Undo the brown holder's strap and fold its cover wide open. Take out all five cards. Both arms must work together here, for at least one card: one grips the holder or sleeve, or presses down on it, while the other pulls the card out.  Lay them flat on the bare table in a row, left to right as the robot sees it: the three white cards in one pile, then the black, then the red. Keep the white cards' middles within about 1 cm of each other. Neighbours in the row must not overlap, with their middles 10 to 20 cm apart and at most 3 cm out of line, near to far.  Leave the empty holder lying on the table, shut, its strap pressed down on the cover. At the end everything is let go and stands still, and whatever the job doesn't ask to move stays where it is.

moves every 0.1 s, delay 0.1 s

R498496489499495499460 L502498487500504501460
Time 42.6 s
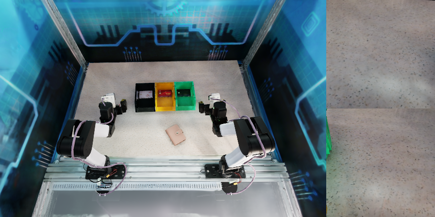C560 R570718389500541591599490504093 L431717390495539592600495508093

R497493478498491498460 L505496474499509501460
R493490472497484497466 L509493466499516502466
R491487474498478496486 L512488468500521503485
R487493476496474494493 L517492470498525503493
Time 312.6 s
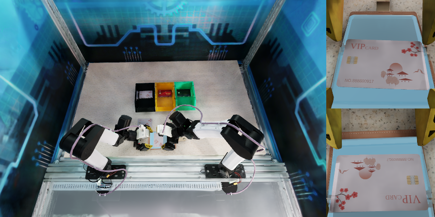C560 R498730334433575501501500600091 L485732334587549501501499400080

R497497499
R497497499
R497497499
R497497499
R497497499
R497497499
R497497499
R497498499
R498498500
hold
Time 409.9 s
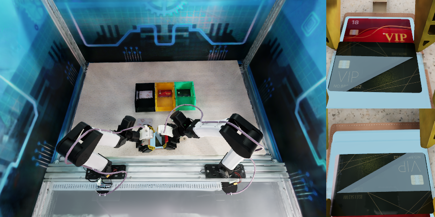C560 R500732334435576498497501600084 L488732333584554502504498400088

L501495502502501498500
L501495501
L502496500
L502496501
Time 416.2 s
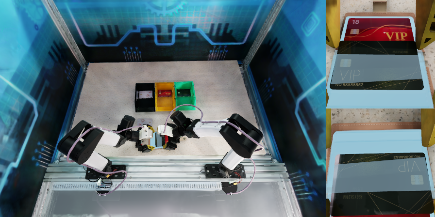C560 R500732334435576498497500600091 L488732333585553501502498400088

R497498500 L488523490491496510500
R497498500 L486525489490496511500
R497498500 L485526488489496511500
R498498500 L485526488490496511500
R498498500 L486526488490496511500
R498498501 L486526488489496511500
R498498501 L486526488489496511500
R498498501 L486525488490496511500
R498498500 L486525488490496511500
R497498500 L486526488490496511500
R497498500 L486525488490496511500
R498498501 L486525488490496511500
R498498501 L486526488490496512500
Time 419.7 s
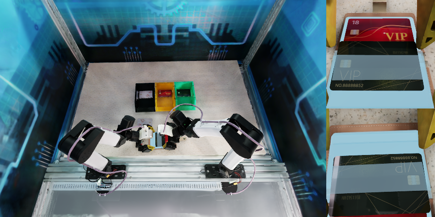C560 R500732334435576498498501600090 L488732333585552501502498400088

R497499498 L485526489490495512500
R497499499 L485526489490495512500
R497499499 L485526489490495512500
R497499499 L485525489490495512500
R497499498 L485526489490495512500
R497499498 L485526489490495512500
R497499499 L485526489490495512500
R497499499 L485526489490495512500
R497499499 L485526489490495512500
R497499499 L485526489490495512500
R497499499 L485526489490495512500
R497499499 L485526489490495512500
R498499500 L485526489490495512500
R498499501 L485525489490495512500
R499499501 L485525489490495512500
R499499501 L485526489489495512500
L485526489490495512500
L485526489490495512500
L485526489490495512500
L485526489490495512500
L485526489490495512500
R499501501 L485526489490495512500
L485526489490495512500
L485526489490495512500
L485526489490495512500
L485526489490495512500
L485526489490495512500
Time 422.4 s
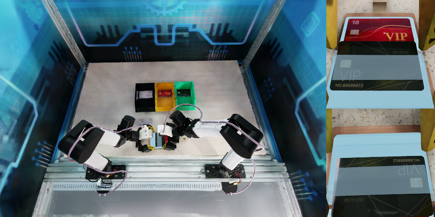C560 R499731334435576498498500600090 L488732333585552501502498400088

L485525489490495512500
L485526489490495512500
R501502499 L485526489490495512500
R501502499 L485525489490495512500
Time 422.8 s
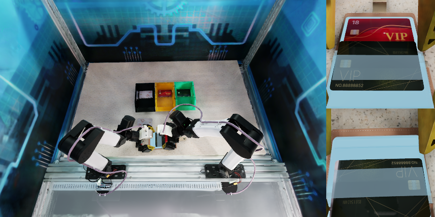C560 R499731334435576499498500600090 L488732333585552501502498400088

R501502499 L485525489490495512500
R501502499 L485526489490495512500
R501502499 L485526489490495512500
R501502499 L485526489490495512500
R501502499 L485526489490495512500
R501502499 L485526489490495512500
R501502499 L485526489490495512500
R501502499 L485526489490495512500
R501502499 L485526489490495512500
R501501499 L485526489490495512500
L485526489490495512500
L485526489490495512500
L485526489490495512500
L485526489490495512500
L485525489490495512500
L485526489489495512500
R501501499 L485526489490495512500
R502502499 L485526489490495512500
R502502499 L485526489490495512500
R502503498 L485526489490495512500
R502503498 L485526489490495512500
R502503498 L485526489490495512500
R502503498 L485525489490495512500
R502503498 L485526489490495512500
R502503498 L485526489490495512500
R502502499 L485526489490495512500
L485526489490495512500
L485526489490495512500
L485526489490495512500
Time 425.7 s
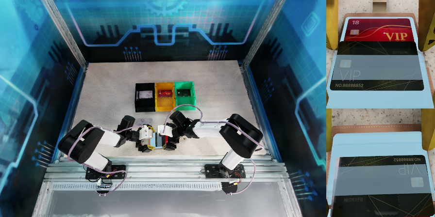C560 R500732334435576498498500600088 L488732333585552501502498400088

R500500500500500500490 L485526489490495512500
R500500500500500500489 L485526489490495512500
R500500500500500500494 L485525489490495512500
L485526489490495512500
L485526489489495512500
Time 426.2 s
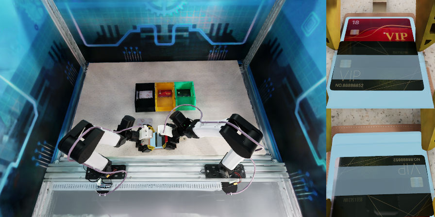C560 R500732334435576499498500600084 L488732333585552501502498400088

L485526489490495512500
R500500500500500500506 L485526489490495512500
L485526489490495512500
L485526489490495512500
L485526489490495512500
L485526489489495512500
L485526489490495512500
L485525489490495512500
L485526489489495512500
L485526489490495512500
L485526489490495512500
L485525489490495512500
L485525489490495512500
R502501499 L485526489490495512500
R503501499 L485526489489495512500
R504501499 L485526489489495512500
R505501498 L485526489490495512500
R507501498 L485526489490495512500
R508502498 L485526489489495512500
R509502498 L485526489490495512500
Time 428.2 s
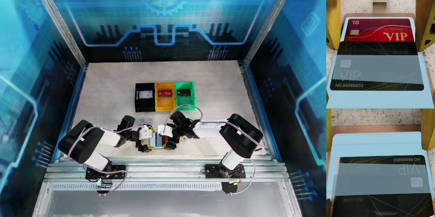C560 R500732334434575499498500600084 L488732333585552501502499400088

R509501497 L485526488489495512500
R510501497 L485526488489495512500
R512501497 L485526489489495512500
R513501497 L485526489489495512500
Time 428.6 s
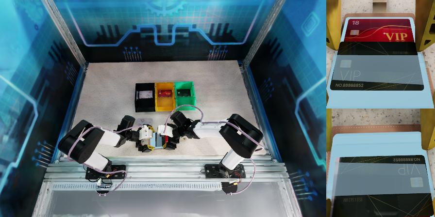C560 R500732334433575499498500600084 L488732333585552501502499400088

R514501497 L485526488489495512500
R514501497 L485526488489495512500
R513501497 L485526488489495512500
R513501497500499497500 L485526489489495512500
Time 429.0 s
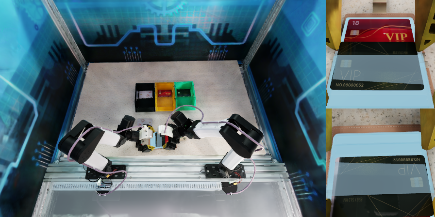C560 R500732334433574499498500600084 L488732333585552501502499400088

R513501497500500497500 L485526488489495512500
R513501497500500497500 L485526488489495512500
R513501497500500497500 L485526488489495512500
R513501497500499497500 L485526488489495512500
R513501497500499497500 L485526488489495512500
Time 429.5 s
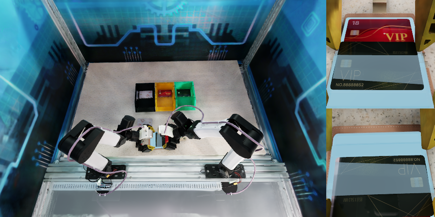C560 R500732334433574499498500600084 L488732333585552501502499400089

R514502497499500496500 L483528487488495513500
R514502497499500495500 L482531486488495514500
R515502497499500494500 L481532485487494514500
R516503497499501494500 L480534484487494515500
R516502498499501493500 L479535483486494516500
R516503498498501493500 L478536482486494517500
R517503498498502492500 L478536483486494517500
R517503498498502491500 L478536483486494517500
R517503498498502491500 L478536483486494517500
R517503498498502491500 L478536482486494517500
R517503497498502492500 L478536482485494517500
R517503497498502492500 L478536483486494517500
R517503497497502492500 L478536483486494517500
R517503497498502492500 L478536483486494517500
R517503497498502492500 L478536482486494517500
R517503497498502492500 L478536483486494517500
R517503497498502492500 L480534484486494516500
R517503497498502492500 L481532485487494515500
R517503497498502492500 L482530486488495514500
R517503497498502492500 L482529487488495513500
R517503497498502492500 L484528487489495513500
R517503497498502492500 L485526487489496512500
R517503497498502492500 L486525488489496511500
R517503497498502492500 L487523489490496511500
R517503497498502492500 L487523488490496511500
R517503497498502492500 L487523489490496511500
R517503497497502492500 L486523489490496511500
R517503497498502492500 L486523489490496511500
R517503497498502492500 L487523489490496511500
R517503497498502492500 L487523489490496511500
R517503497498502492500 L487523489490496511500
R517503497498502492500 L486523489490496511500
R517503497498502492500 L488521490491496510500
R517503497498502492500 L489519491491496509500
R517503497498502492500 L490518492492497508500
R517503497498502492500 L490516493492497507500
R517503497498502492500 L492515493493497507500
R517503497498502492500 L493514493493498506500
R516503497498501492500 L494512494494498506500
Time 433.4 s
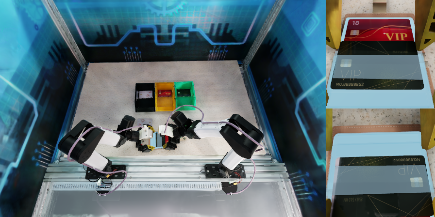C560 R500732334433574499498500600084 L488732333585552501502499400089

R516504497498501492500 L494511494494498505500
R516503497498501492500 L494511494494498505500
R516504497497501492500 L494511494494498505500
R516504497498501492500 L494511494494498505500
R516504497498502492500 L494511494494498505500
R516504498498502492500 L494511494494498505500
R516504497498502492500 L494511495494498505500
R516504497498502492500 L494512495494498505500
R516504497498502492500 L494511495494498505500
R516504497498502492500 L494511495494498505500
R516504497498502492500 L494511495494498505500
R515504497497501493500 L494512495494498506500
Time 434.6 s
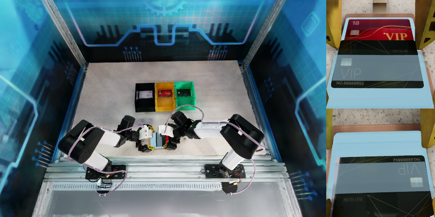C560 R501732334434575499498500600084 L488732333585552501502499400089

R512505498497501494500 L494511495494498505500
R509505498498501495500 L494511495494497505500
R508505498498501496500 L495511495494498505500
R508505498498501496500 L495511495495498505500
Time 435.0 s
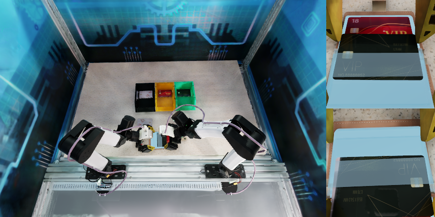C560 R502731334435576499499500600084 L488732333585552501501499400089

R508505498498501496500 L495510495495498505500
R508505498498501496500 L495510495495497505500
R509505498498501496500 L494510496494497505500
R511505499498501496500 L494510496494497505500
R512504498498501496500 L494510496494497505500
R513504498498500496500 L495510495494498505500
R514504498498500497500 L495510495494498505500
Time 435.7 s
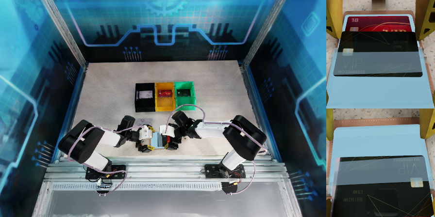C560 R504731334437577499499500600084 L488732333585553501502499400089

R513505498498500497500 L495510495495498505500
R511505497497500498500 L495510495495498505500
R510505496497500498500 L495510495495498505500
R509505496 L495510496495498505500
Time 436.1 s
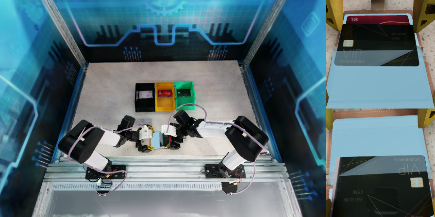C560 R506731334438578499499500600084 L488732333585553501502499400089

R500500500500500500500 L494510496495497505500
R500500500 L495509496495498504500
L495509495494498504500
L495509495494498504500
R501500499 L495509495495498504500
R503500500 L495509495495498504500
R506500500500500502500 L495509495495498504500
R508500500 L495509495495498504500
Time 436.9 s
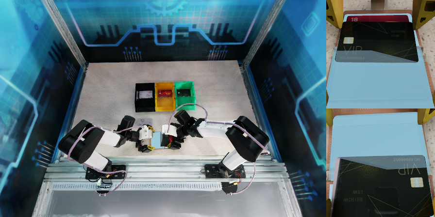C560 R507731334438579499499500600084 L488732333585553501502499400089

R509500500 L495509495494498504500
R508499500500500503500 L495509495495498504500
R507499500 L495509495495498504500
R507499500 L495509495495498504500
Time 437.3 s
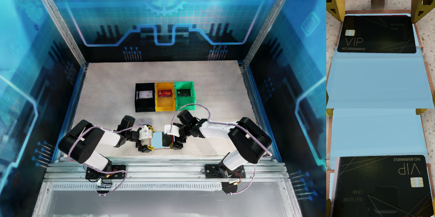C560 R510731335438578500500500600084 L488732333585553501502499400089

R503499499 L495509495495498504500
R500499497500498502500 L495509495495498504500
R499499496499497502500 L495509495495498504500
R499499496499497502500 L495509495495498504500
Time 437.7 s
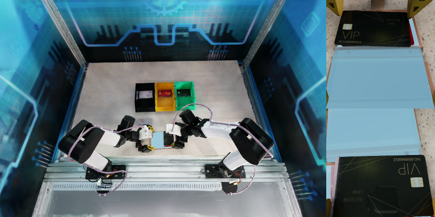C560 R511731336437578501501499600084 L488732333585553501502499400089

R499499496499498502500 L495509495495498504500
R498499496499498502500 L495509495495498504500
R498499496499498502500 L495509495495498504500
R498499496499498502500 L495509495495498504500
R498499496499498502500 L495509496495498504500
R499499496499498502500 L495509496495498504500
R498499496499498502500 L495509495495498504500
R498499496 L495509495495498504500
R498499496 L495509495495498504500
R499499496 L495509495495498504500
R498499496 L495509495495498504500
R498499496 L495509495495498504500
R498499496 L495509496495498504500
R498499496 L495509496495498504500
R498499496 L495509495495498504500
R498499497 L495509495495498504500
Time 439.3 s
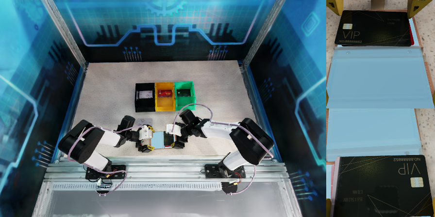C560 R512731335437578500500499600084 L488732333585553501502499400089

R498499498 L495509495495498504500
R498499499 L495509495495498504500
R498499499 L495509495495498504500
R498499499 L495509495495498504500
R498499500 L495509496495498504500
R498499500 L495509496495498504500
R498499500 L495509495495498504500
R499497500 L493509495495498504500
R499495500 L491510495495498504500
R499494500 L489510495495498504500
R499492501 L487510494495498504500
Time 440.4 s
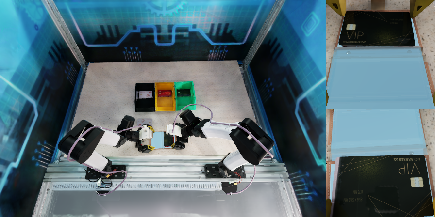C560 R512731334437578499499500600084 L488732333585553501502498400089

R498486501 L484510494494498504500
R498481502 L483511494495498505500
R496476504 L483511493495498505500
R495473506 L483510493495498505500
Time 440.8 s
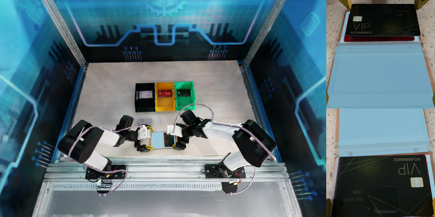C560 R513729333438579498499501600084 L486733333585552501502499400089

R490472514501504503500 L489501494497500503500
R487472520502508503500 L495492495500501501500
R487478523502516503500 L496484495
R488483524502523503500 L498476498
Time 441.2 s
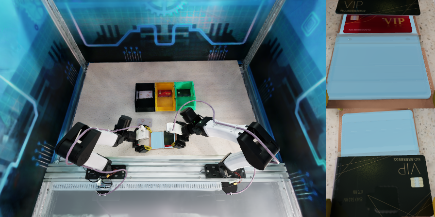C560 R512724336438578502505502600084 L482733330583556499503494400089

R488487525503528503500 L492471503503502498500
R486488526504529504500 L485470508505502498500
R488491526504531503500 L482473510506502498500
R489492528505533504500 L483474506506504497500
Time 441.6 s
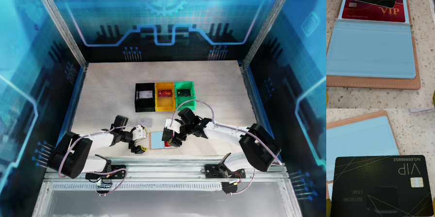C560 R510724339440579514525502597084 L476730331580560501507492401089

R489492529506533504500 L488476502506506496500
R490492530506534505500 L491475504507506495500
R491492531506534505500 L496474505508506494500
R491495531505534505500 L499474507509505493500
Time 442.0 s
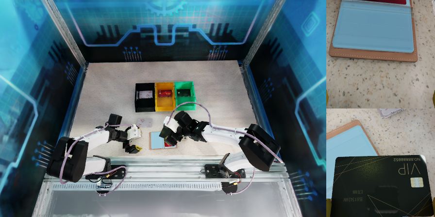C560 R507723342445578531549500587084 L470730330577564499507490401089

R491498530505535504500 L502474509509505492500
R490496530506535505500 L503475510509505492500
R488491531507535506500 L504475512509504491500
R485486534509535507500 L505476512509504491500
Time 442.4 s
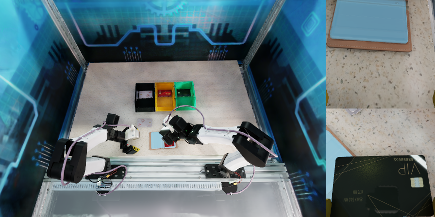C560 R508728345459580543570498571084 L467729329576565498506490401089

R485485534509535508500 L507477512509503491500
R486488531509535507500 L508477513509503491500
R490492528508535506500 L509477514509503491500
R492495526508535505500 L509477515509503491500
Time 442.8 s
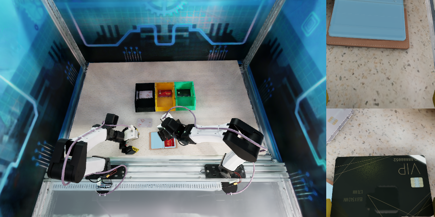C560 R504728351470577556587498549084 L467729328576565497505489401089

R496498523507535504500 L509477515509502491500
R498500521507534503500 L509477515509502491500
R500498516507526502500 L509477515509502491500
R501499513507524502500 L509477515509502491500
